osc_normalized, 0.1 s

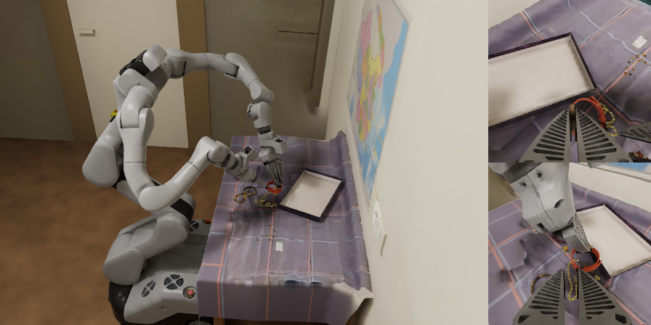R 441 -17 106, 44 51 -74, 73 -68 -3, 24. L 523 20 82, 30 -26 -92, -66 -75 0, 8. Camera 539 -1547 1255, -9 82 -56, 99 11 0

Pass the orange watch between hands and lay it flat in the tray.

[0.007, 0.014, 0.001, -0.038, 0.040, 0.003, 0.60, 0.065, 0.053, 0.000, 0.000, 0.001, 0.033, 0.96]
